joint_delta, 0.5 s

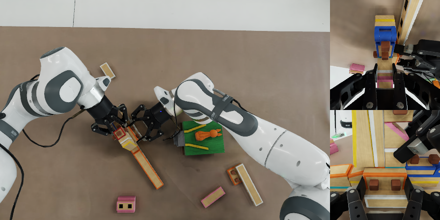R joints -4 58 41 -85 42 113 -123, 482 105 42, -56 78 -27, 81 58 -1, 63. L joints -6 26 -13 -97 -28 93 -43, 487 142 89, -56 -41 -72, 59 -81 1, 32. Camera 452 1 864, 15 -2 -99, 0 -100 2

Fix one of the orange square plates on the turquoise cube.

R499504497508501490501459 L499513499517503490498468
